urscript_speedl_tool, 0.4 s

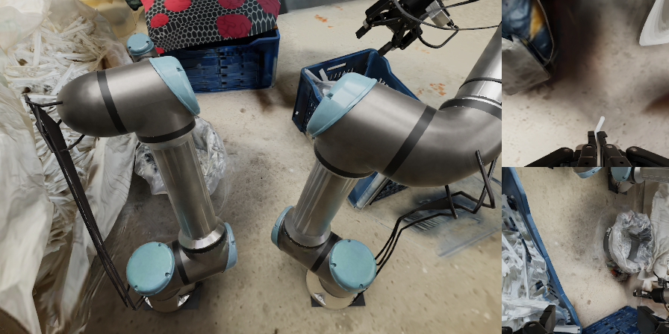R 307 477 667, -58 82 -1, -82 -58 -2, 88. L -309 864 848, 5 97 22, -93 -3 38, 5. Camera 934, 1 85 53, 100 -1 0

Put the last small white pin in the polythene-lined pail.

speedl(in_tool([0.000, 0.000, 0.000, 0.00, 0.00, 0.00]), a=5) # right
rq_move(1) # right
speedl(in_tool([0.068, -0.090, -0.131, 0.02, 0.12, 0.00]), a=5) # left
rq_move(254) # left
